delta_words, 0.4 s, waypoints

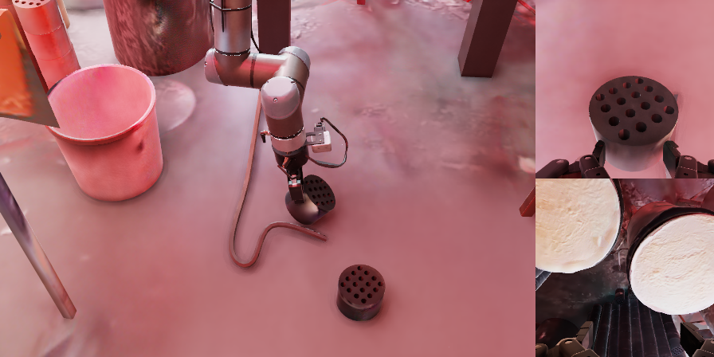R 709 46 1810, 5 89 46, -99 0 11, 88. L 49 1104 895, 14 99 1, 0 1 -100, 63. Camera 1205, -2 76 64, 100 2 0

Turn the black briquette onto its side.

R open 1 L right 37 up 6 away 1 tipaway 0 close 1
